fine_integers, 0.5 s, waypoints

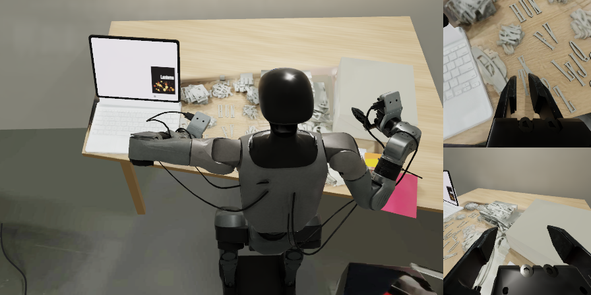R 231 -283 182, 88 37 -28, 37 -93 -5, 82. L 223 200 31, 57 -26 -78, -48 -87 -7, 16. Camera -601 159 1236, 55 -2 -83, -3 -100 0
23135,-28265,18162,-22894,-4034,-16918,8220,22346,19968,3115,27692,-7514,9947,1624

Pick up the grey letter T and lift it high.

23135,-28265,18162,-22876,-4046,-16922,8220,19321,20846,3423,27912,-3587,11662,1566
